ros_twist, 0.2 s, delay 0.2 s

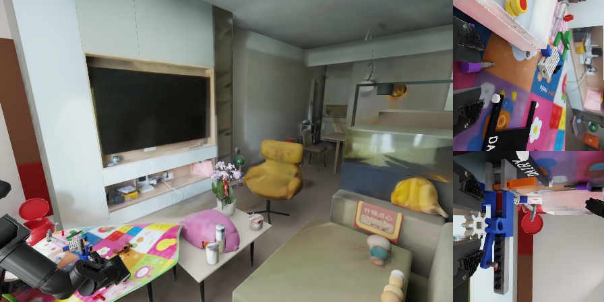R 378 -82 117, 16 99 1, 0 -1 100, 37. L 201 137 60, 85 26 -47, 35 -93 12, 33. Camera -243 -1218 1021, 89 39 -24, 41 -91 0

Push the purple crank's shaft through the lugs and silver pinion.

right_twist: {linear: {x: -0.002, y: 0.000, z: -0.002}, angular: {x: 0.00, y: 0.00, z: 0.00}}
right_gripper: {position: 0.000}
left_twist: {linear: {x: -0.023, y: 0.000, z: -0.027}, angular: {x: 0.10, y: 0.00, z: 0.13}}
left_gripper: {position: 0.034}
